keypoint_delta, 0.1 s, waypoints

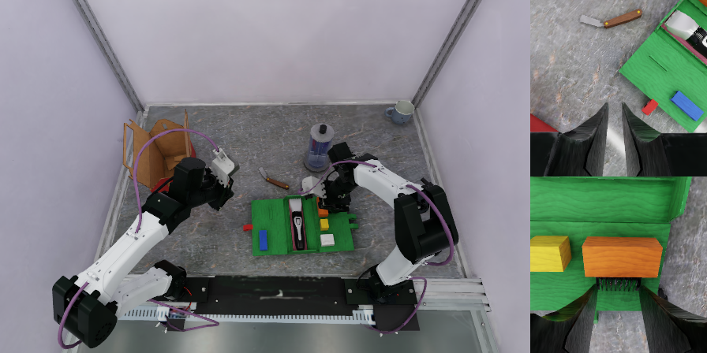R 189 920 412, -34 94 -3, -3 2 100, 43. L -133 792 403, 58 59 56, 70 0 -72, 13. Camera 970, -3 87 50, 100 4 0

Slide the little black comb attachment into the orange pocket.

R497502505502501524503500474 L499500501499499502505500495
